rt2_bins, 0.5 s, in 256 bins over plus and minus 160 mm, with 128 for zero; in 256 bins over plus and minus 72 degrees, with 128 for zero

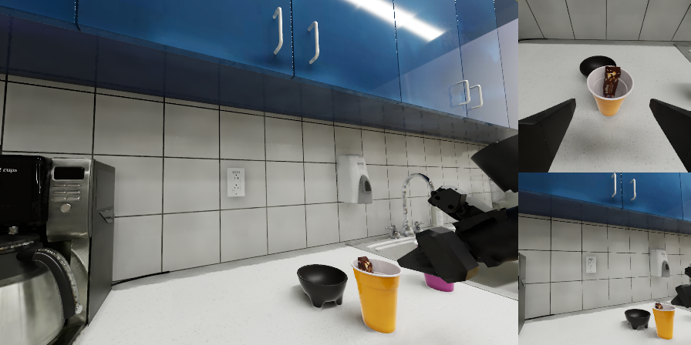R 278 26 158, 86 9 -50, 9 -100 -1, 86. Camera 51 407 286, 93 -35 8, -35 -94 -2

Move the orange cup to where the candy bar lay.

1 128 128 128 128 128 128 1
